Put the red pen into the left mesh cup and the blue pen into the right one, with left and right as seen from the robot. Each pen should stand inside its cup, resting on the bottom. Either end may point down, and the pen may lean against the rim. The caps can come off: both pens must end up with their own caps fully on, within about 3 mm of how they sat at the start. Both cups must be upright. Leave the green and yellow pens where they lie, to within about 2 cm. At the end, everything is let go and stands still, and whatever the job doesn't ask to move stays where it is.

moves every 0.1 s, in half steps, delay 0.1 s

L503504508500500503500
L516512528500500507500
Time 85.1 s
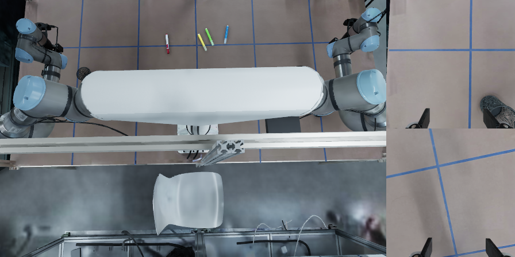C580 R710861426499599488598499482088 L292858425488599505599512504087

L537526560502502516500
L566544600507504527500
L608564639513506535500
L660584673521508539500
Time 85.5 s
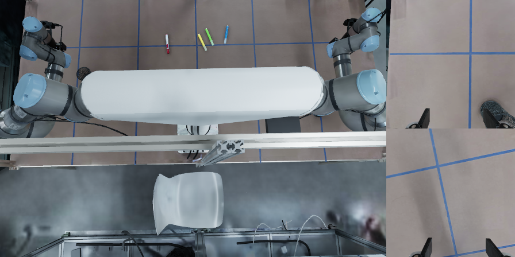C580 R710861426499599488598499482088 L294860429484599505599516504087

L640570643518508531500
L689584656527510530500
L747596661537512527500
L711580628531510519500
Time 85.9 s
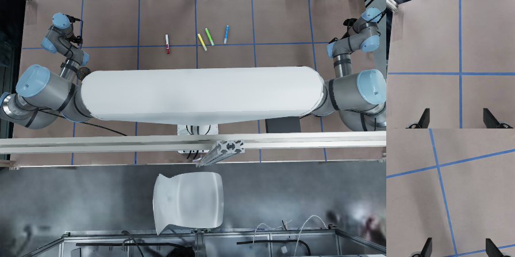C580 R710861426499599488598499482088 L313870449468594514595532503087

L776594629542512514500
L715570590533508508500
L786586585543510501500
L724564558533508498500
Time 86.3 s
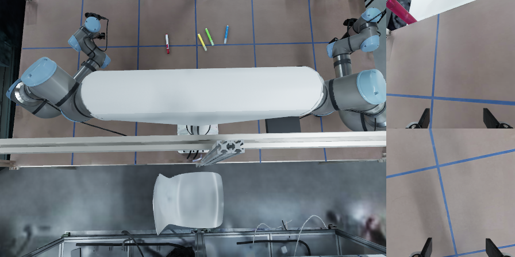C580 R710861426499599488598499482088 L341880465462588529592538504087

L802580549543510488500
L736560530533508488500
L808570514542508479500
L740552502531506482500
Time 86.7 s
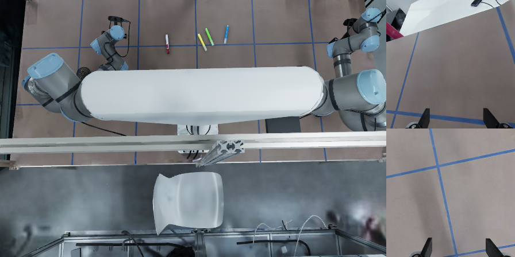C580 R710861426499599488598499482088 L372889472466583544593535506087

L802558482537506473500
L732542478528504477500
L782544454532504469500
L714532460524502475500
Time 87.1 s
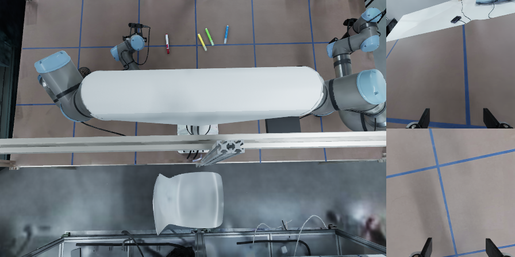C580 R710861426499599488598499482088 L401895471473579555596527508087

L748532439526502468500
L756526423526502464500
L705520434520502470500
L689514430519500471500
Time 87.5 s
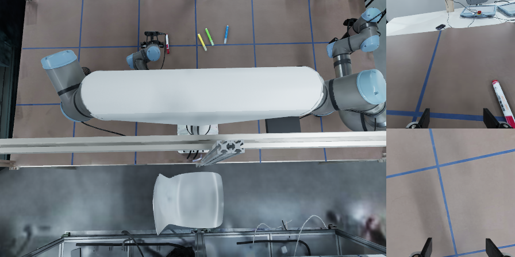C580 R710861426499599488598499482088 L433899465484574565599513509087

L643508444513500478500
L599504459508500484500
L563502474504500489500
L534502485502500493500
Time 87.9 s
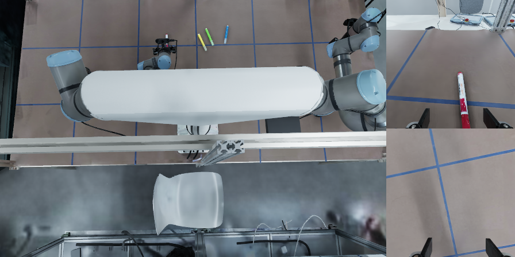C580 R710861426499599488598499482088 L451900458492571570599502510087

L518502491
L510500497
L506500498
L504500499
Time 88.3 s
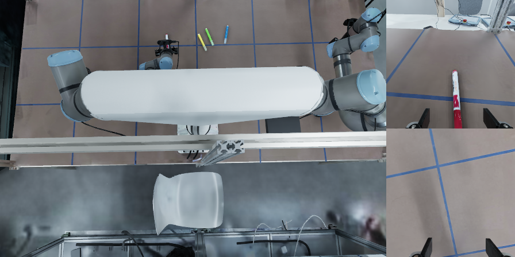C580 R710861426499599488598499482088 L454901456493571570600500510087

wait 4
R498502507500500497500
R492512523500498490500
R479524553500496480500
R461540588501492467500
R433556629505488456500
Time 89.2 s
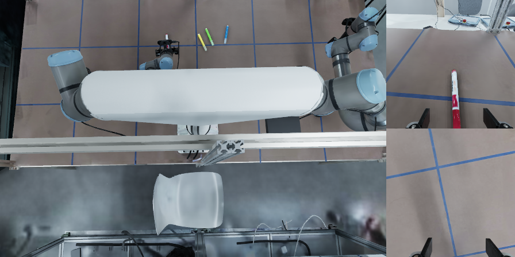C580 R709863428502599488598496483088 L455901456493571570600500510087

R396572666514486448500
R350586697525482442500
R368570662524486455500
R320580674535484457500
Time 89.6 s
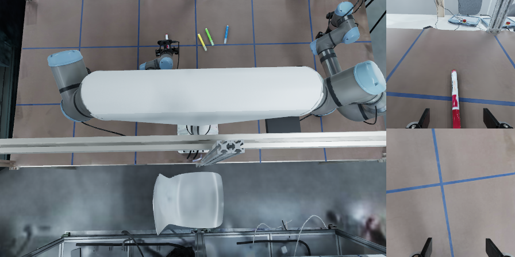C580 R701869443520598491597479487088 L455901456493571570600500510087

R264590679547482463500
R300574643540484473500
R235584646552482479500
R293562603539488489500
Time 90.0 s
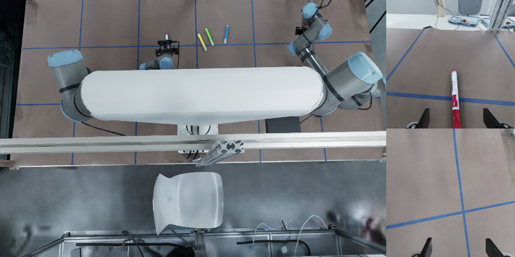C580 R676880467539592510592462489088 L455901456493571570600500510087

R225572603551486495500
R285554572539490499500
R212566568549488506500
R273550546538490507500
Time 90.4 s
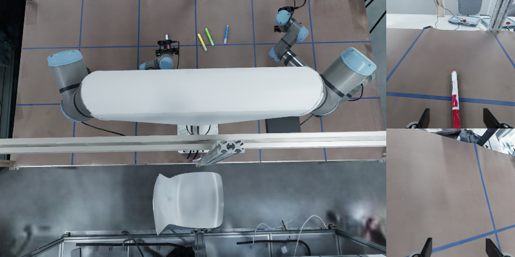C580 R647888479541586529591461487088 L455901456493571570600500510087

R204556534547490517500
R269542521536492516500
R209546503543492525500
R276532496533494521500
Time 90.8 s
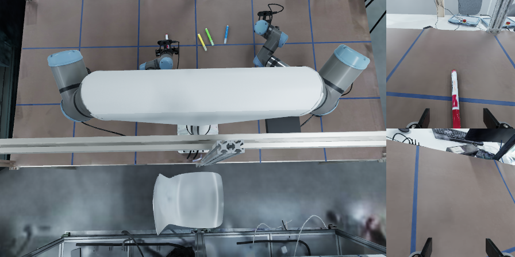C580 R616895484536582545593468485088 L455901456493571570600500510087

R229534476539494529500
R293524476529496523500
R262522459533496531500
R254518445532496533500
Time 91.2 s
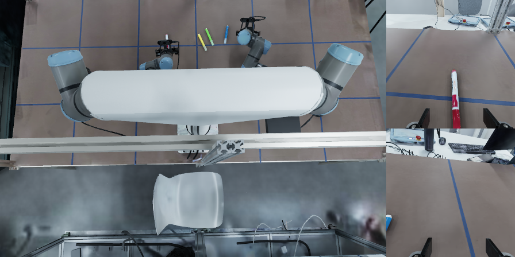C580 R587899483526577558596480483088 L455901456493571570600500510087

R304512453526496528500
R319508450523498528500
R362506458517498523500
R405504468510500517500
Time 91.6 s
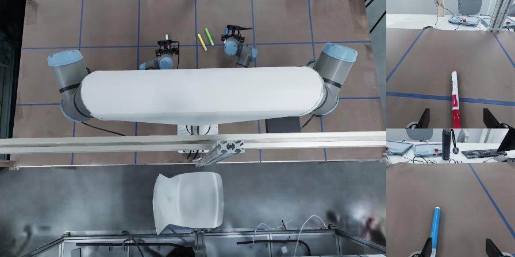C580 R562900477516572567598494483088 L455901456493571570600500510087

R440502479506500511500
R467500489504500505500
R484500495
R490500497
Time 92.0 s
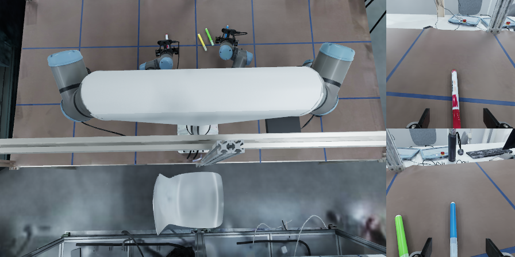C580 R553901474513571569599499483088 L455901456493571570600500510087

R494500499
hold
hold
hold
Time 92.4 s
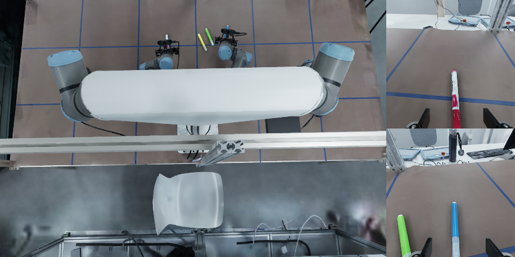C580 R552901474512571570599500483088 L455901456493571570600500510087

hold
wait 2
R500510507500500503460 L501510504500500500460
R499520513500498503460 L503520508500500500460
R497528517500498503460 L504526512500500500460
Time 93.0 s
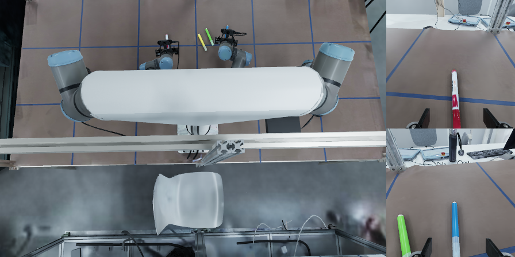C580 R552901474512570570599499483088 L455901456493571570600500510087

R499530523 L504532519
R503532530500498500460 L503532525500500500460
R505532534500500500476 L500534530500500500475
R505526531500500500490 L500528527500500500490
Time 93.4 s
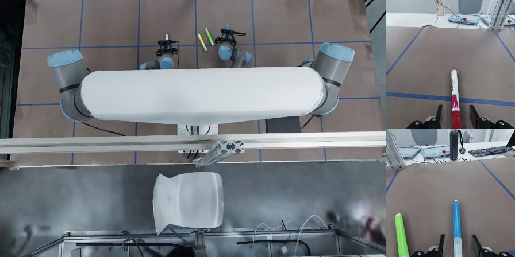C580 R552905476511571570599500484048 L455904458493571570600500510048

R505522526500500500488 L501524524500500500488
R505518524500500500492 L501520522500500500493
R504514519500500500495 L500516517
R503510515 L501512514
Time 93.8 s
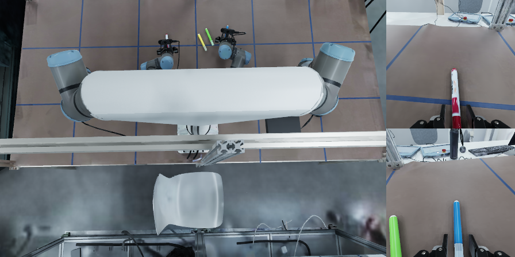C580 R552908479511571570599500484039 L455907461493571570600500510038

R504506512500500500463 L500508510500500500463
R502502509500500500464 L500506507500500500464
R502500506500500500465 L501504504500500500464
R501498504500500500466 L502502503500500500464
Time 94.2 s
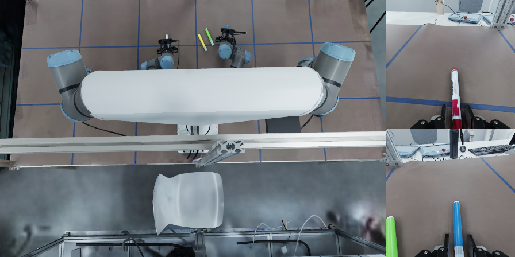C580 R552909480511571570599500484030 L454909462493571570600500510031

R502494503500500500475 L502498503500500500474
R504490502500500500486 L501492502500500500486
R507478500500500500486 L501484502500500500486
R510468497501500502486 L503476500500500500486
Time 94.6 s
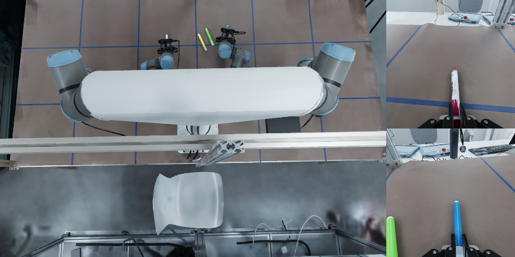C580 R552909480511571570599500484014 L454909462493571570600500510014

R514460495 L503472500
R515456494 L500470500
R514464495 L500476500
R514462495 L498474501
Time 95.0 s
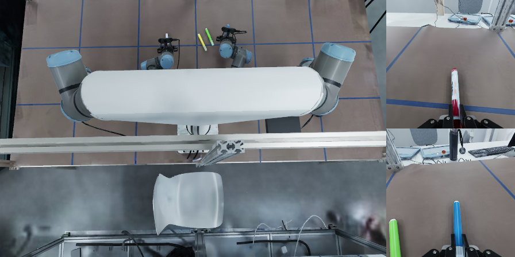C580 R553905479511571570599501484014 L455906462493571570600500510014

R514462495 L498474501
R514458492 L498470501
R514454492 L498468501
R516452491 L500468500
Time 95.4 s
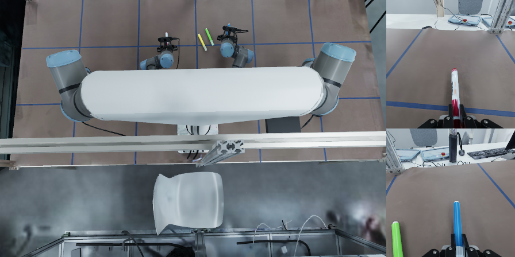C580 R554901479511571570599501484014 L455903463493571570600500510014

R516450491 L500466500
R517450493 L500466500
R517450493 L500466500
R515458494 L498472501
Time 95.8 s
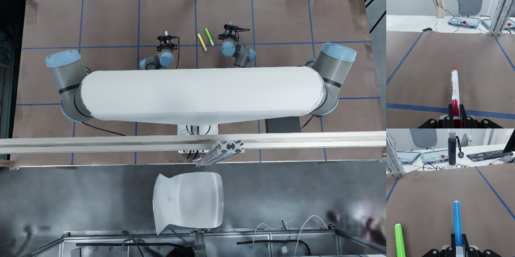C580 R556895477511571570599501484014 L455899462493571570600500510014

R512470496 L498480501
R509482498 L498488501
R507490500 L500494500
R506494501
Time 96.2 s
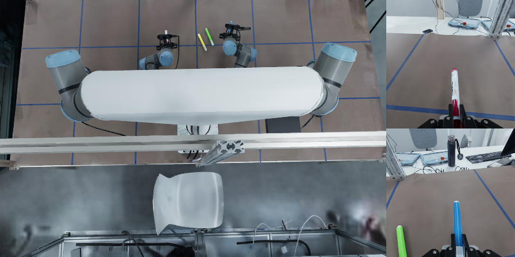C580 R557891476511571570599501484014 L455896463493571570600500510014

R504496502
R504496502
R504496502
R504496502
R504496502
R504498502
R504498502
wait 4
L494500502
L476500505498502507490
L449500512493504515490
L414498518487506527490
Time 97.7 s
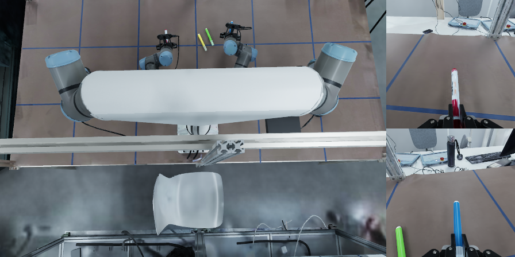C580 R557891477511571570599501484014 L454896463493571570600501510014

L378494523482508536490
L341490523475510543490
L307484521468512551490
L275476514460512557490
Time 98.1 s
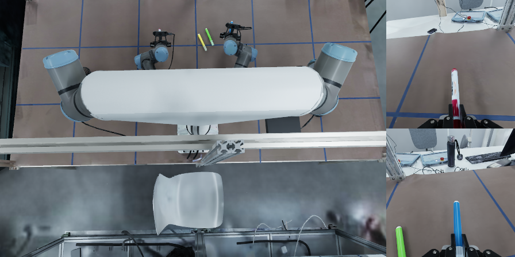C580 R557891477511571570599501484014 L444896465486574566599512507014

L249468503452514560490
L227458490445514560490
L286464486456510545490
L276456469449510542490
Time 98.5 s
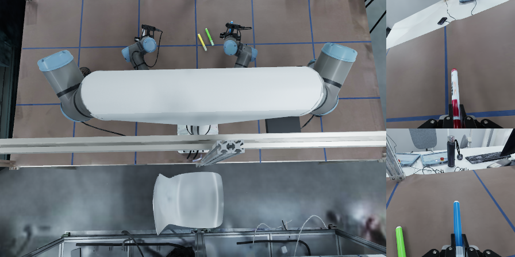C580 R557891477511571570599501484014 L412892467469579552592539496014

L266448451444508539490
L242436429434508539490
L295446437447506529490
L289436419441506524490
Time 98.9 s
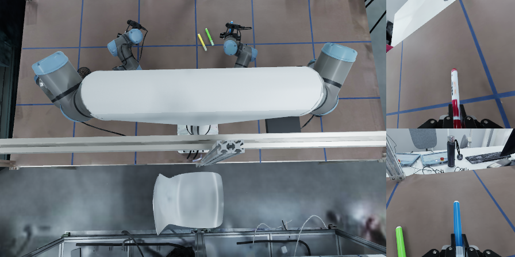C580 R557891477511571570599501484014 L384887462457583535584552482014

L291428398436504517490
L280416374429504512490
L329432392443502507490
L335426378441500501490
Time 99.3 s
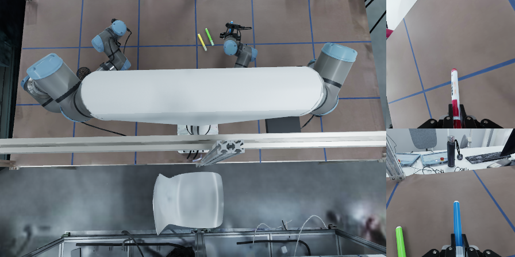C580 R557891477511571570599501484014 L362880453450585517579553468014

L346422365441498494490
L350416347441498487490
L360410333440496479490
L379410328443496473490
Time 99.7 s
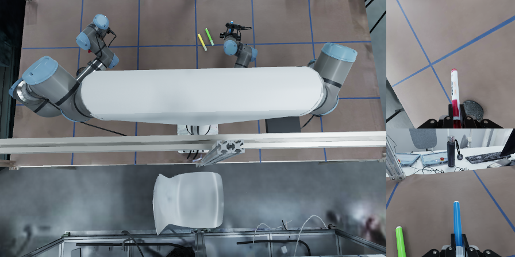C580 R557891477511571570599501484014 L339870435450586493579542455014

L401414332449496468490
L424420343457494465490
L442430357464494464490
L460438375472494466490
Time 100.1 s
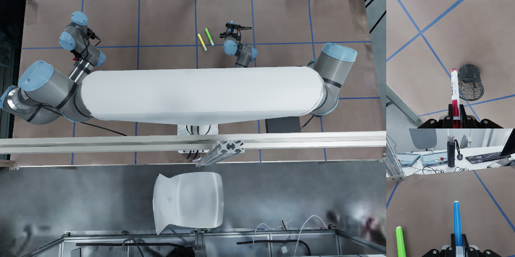C580 R557891477511571570599501484014 L326861418459588474583524449014

L473448396477496469490
L484458417484496475490
L491470440489498481490
L494480462493498488490
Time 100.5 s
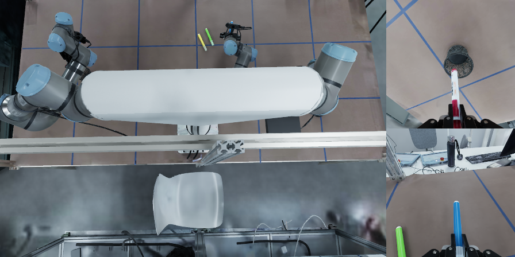C580 R557891477511571570599501484014 L321854403472589463586506450014

L498488477497498492490
L499494488
L501496494
L500498497
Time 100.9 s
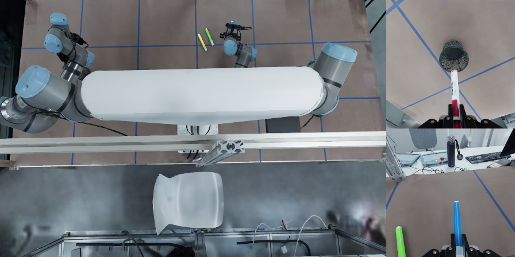C580 R557891477511571570599501484014 L321851399477589461587500450014

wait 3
R509502498498500497490
R538506497496498491490
R582514494490496483490
R639520487483492473490
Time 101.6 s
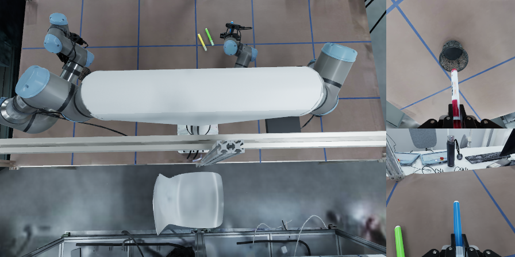C580 R558891476511571570599500484014 L321851399477589460587500451014

R699524477474490465490
R755524461465486456490
R713518465471488464490
R747512447463488460490
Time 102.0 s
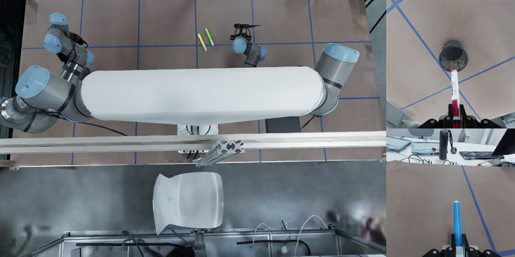C580 R579894474519575563598485489014 L321851399478589460587500451014

R781506423455486456490
R729502433462488466490
R769494404454486462490
R699492423465490473490
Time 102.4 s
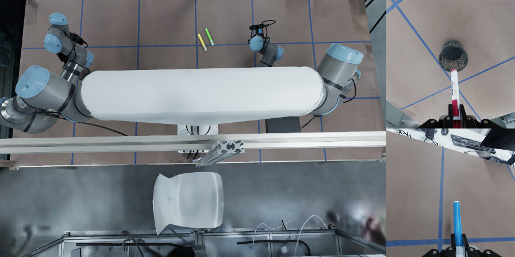C580 R609895467529580552594467498014 L321851399478589460587500451014

R743482391455488469490
R684482412465492479490
R730470370452490476490
R675474396463492483490
